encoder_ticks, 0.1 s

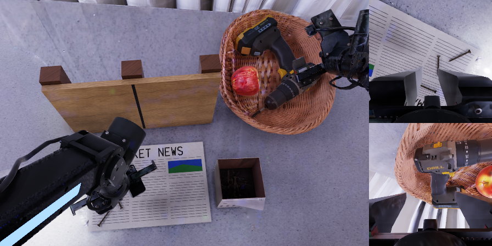R joints -9 128 98 -21 -10 -31, 570 -313 128, 63 9 -77, -36 91 -19, 83. L joints -25 107 59 -43 1 -54, 273 122 56, -2 1 -100, -48 88 1, 25. Camera 143 0 709, 42 -1 -91, -1 -100 1
1941,3499,3158,1806,1935,1691,83,1759,3269,2722,1564,2059,1439,25

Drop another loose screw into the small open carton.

1941,3499,3158,1806,1935,1691,84,1794,3281,2676,1626,2059,1462,26
